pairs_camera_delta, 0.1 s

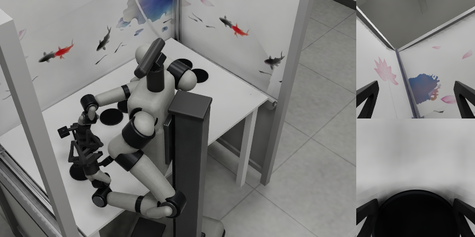R -440 118 2047, -29 75 59, -45 -65 61, 90. L -342 70 1616, -23 -92 -31, 39 -38 84, 89. Base. Camera 1573, 0 -69 -72

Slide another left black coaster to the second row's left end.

R: position x=+16 y=-6 z=+5 rotation rx=-0.1 ry=+1.0 rz=+0.8 grip=-1 | L: position x=+0 y=+0 z=+0 rotation rx=+0.0 ry=-0.1 rz=-0.1 grip=-1
